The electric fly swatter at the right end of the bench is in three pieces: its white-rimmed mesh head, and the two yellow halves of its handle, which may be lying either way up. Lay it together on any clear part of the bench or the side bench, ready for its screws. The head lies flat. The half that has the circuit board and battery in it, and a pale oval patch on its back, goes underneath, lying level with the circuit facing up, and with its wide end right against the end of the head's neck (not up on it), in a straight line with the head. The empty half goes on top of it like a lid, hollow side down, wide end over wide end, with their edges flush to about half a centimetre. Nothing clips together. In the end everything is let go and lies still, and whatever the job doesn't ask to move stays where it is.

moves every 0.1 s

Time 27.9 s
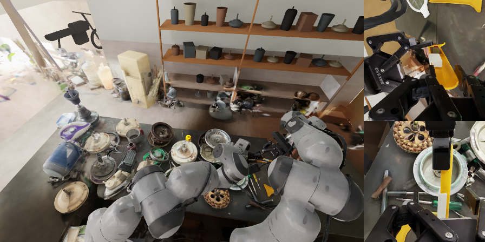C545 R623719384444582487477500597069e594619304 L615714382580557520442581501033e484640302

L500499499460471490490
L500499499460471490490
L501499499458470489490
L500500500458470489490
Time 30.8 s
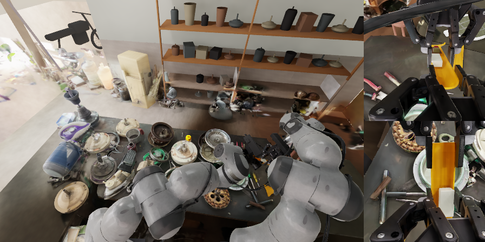C545 R622722383444582487477500597033e594619304 L615714381579557520524501403037e484640302

L499500501500500500529
L500500498500500500521
R505503502 L495496496500500500512
R510507503 L489492496
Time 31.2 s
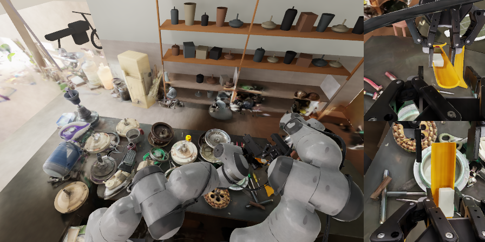C545 R623722383444582487477500597033e594620305 L614713381579557521525501403062e483639301

R520514506500501499490 L485490496
R526517509 L485491496
R529514511501504498490 L486492497
R530510512501506496490 L486491497
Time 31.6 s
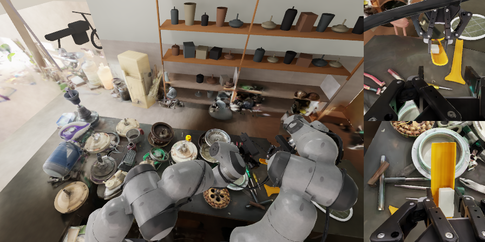C545 R634729387446584489481500598033e598623311 L608708380579557521525501403062e478634300

R530506512501507495490 L486491496
R529506512501507495490 L486492496
R530508513501508494490 L487492496
R531507513501509494490 L486492497
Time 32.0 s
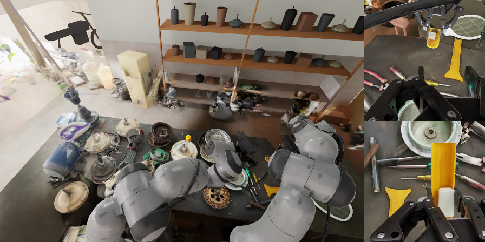C545 R645731390452588495490500600033e600626314 L604705379579557521525501403062e473630299

R530506513500508494490 L486492497
R531507513500508494490 L486491497
R531508513500508494490 L487491496
R530507513500508494490 L486492496
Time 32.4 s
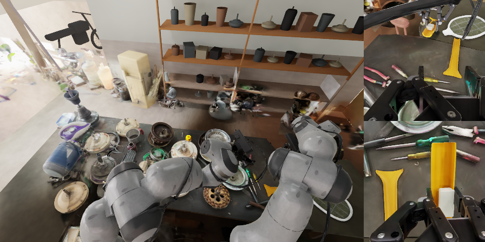C545 R658734395460592501502500600033e603629318 L598701378579557521525501403062e468626297

R531506512500508494490 L486492496
R531506513500508494490 L486491497
R531507513499508494490 L486491497
R531507513499508494490 L486492497499501500500
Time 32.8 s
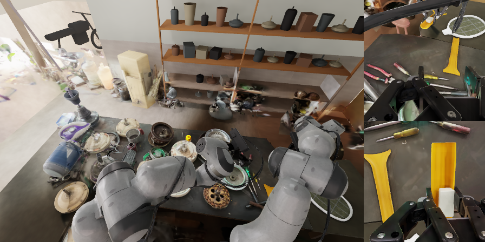C545 R673737400470595505516500599033e606634323 L592696377580557521525501403062e462623295

R531507513499508494490 L486492496
R531507512499508494490 L486491497
R531506512498508494490 L486491496
R530507513498508494490 L487492496
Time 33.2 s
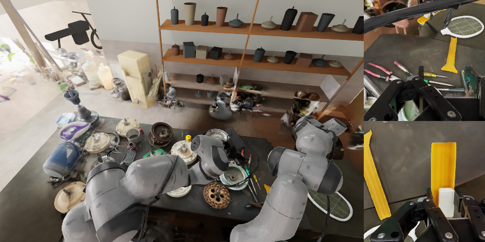C545 R684740404479598506526500597033e609639328 L588693376580557520524500403062e457620294

R531506513498508494490 L486492496
R532506512498508494490 L486491496
R532506512498508494490 L486491496
R531507513498508494490 L486491497
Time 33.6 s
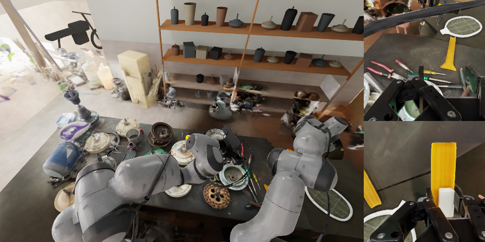C545 R699743409489599505539500592033e614648333 L582688374580557520524500403062e450617292

R529506512497507494490 L487493497
R524505510497506495490 L489494497
R519503508498505497490 L492496497
R510501505499502498490 L496498499
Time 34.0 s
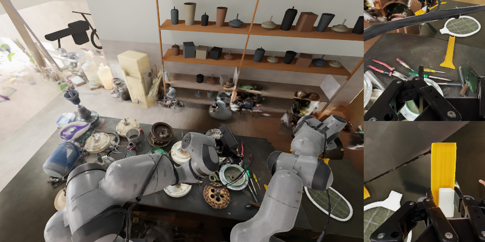C545 R708745412495600503546500589033e619657337 L578685374580557520524500403062e446616291

R509501503499502498490 L496498499
R508501504499502498490 L495498499
R510502505498502498490 L494497498
R508502504498502499490 L495498499
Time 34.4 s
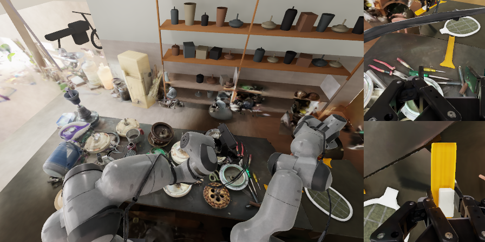C545 R712746414498600501549500587033e621661338 L576684373580557520524500403062e444616290

R507501503499502499490 L497499499
R507501503499502498490 L497499499
R507501503 L496499499
R506501504499501498490 L496499499
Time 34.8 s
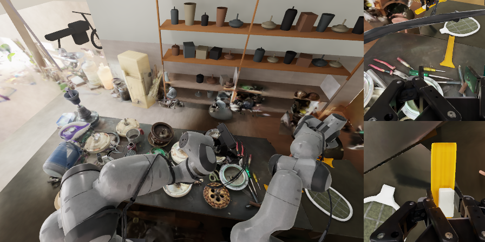C545 R715746415500600501551500586033e623664338 L575684373580557520524500403062e443615290

R503501502 L498499500
hold
hold
hold
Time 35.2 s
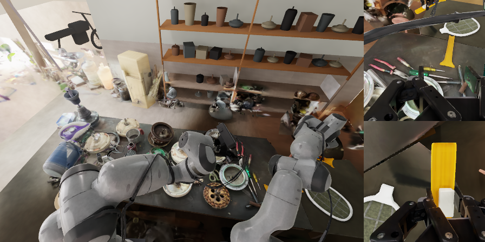C545 R715746415500600501551500586033e623665338 L575683373580557520524500403062e443615290

R488508503500505500490
R476515505500509501490
R468520506501510501490
R470518505501510501490
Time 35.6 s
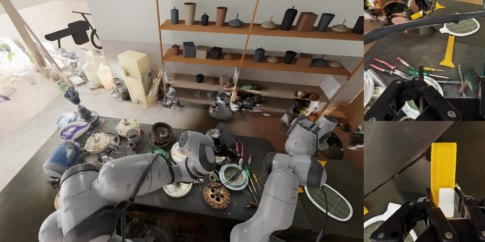C545 R706753417499600501562500579033e617662340 L575683373580557520524500403062e442615290

R473517503501510501490
R473517505501510500490
R472518506501510500490
R471518505501510501490
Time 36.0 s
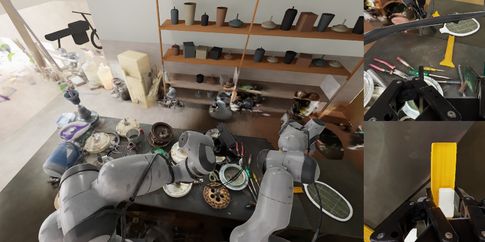C545 R694760419498600502573500569033e610658343 L575683373580557520524500403062e442615290

R473518504501510501490
R474519503501510500490
R478523503501508500490
R485524501501505500490
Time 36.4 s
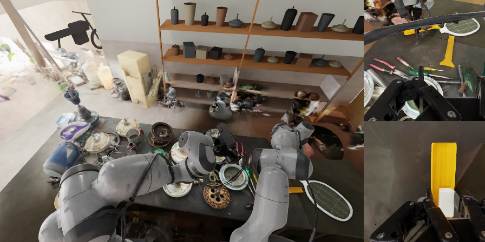C545 R684769421498600503581500559033e604658344 L575683373580557520524500403062e442615290

R494517500501503500490
R499514500
R500513501
R501516500
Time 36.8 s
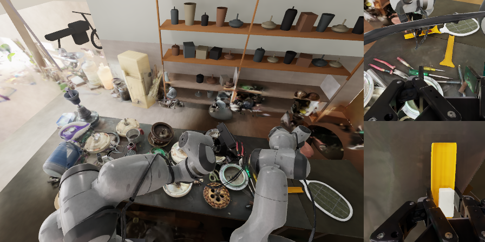C545 R683776420498600503582500557033e604660346 L575683373580557520524500403062e442615290

R501513501
R500505502
R501503501
R502505499
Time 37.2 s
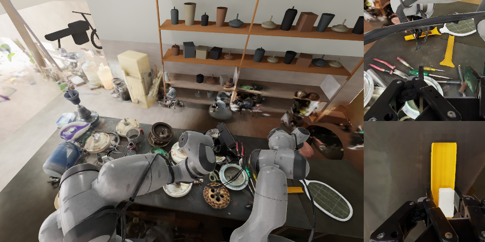C545 R683778420498600503582500557033e605661346 L575683373580557520524500403062e442615290

R503505496
R503502496
R503500495
R503500495
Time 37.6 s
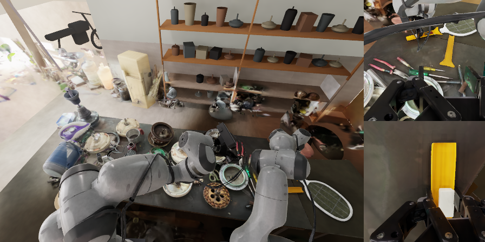C545 R685779418498600503582500557033e605662346 L575683373580557520524500403062e442615290

R502500497
hold
hold
hold
R500500499500500500529
